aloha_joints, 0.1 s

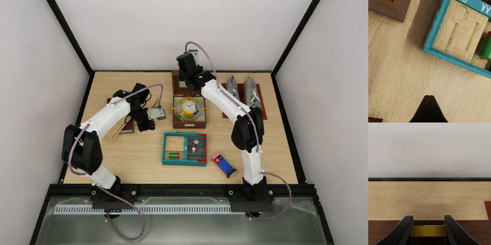R joints 35 120 114 -32 29 20, 516 -36 271, 86 1 -51, 1 -100 0, 30. L joints -21 93 73 -63 20 46, 271 139 139, -1 -35 -94, -93 -34 14, 0. Camera -179 -1 961, 50 -1 -86, 0 -100 1
[-0.361, 1.628, 1.278, -1.097, 0.345, 0.794, 0.00, 0.618, 2.089, 1.997, -0.555, 0.514, 0.357, 0.33]

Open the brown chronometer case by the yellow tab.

[-0.361, 1.628, 1.278, -1.097, 0.345, 0.794, 0.00, 0.597, 2.146, 2.039, -0.507, 0.513, 0.335, 0.29]
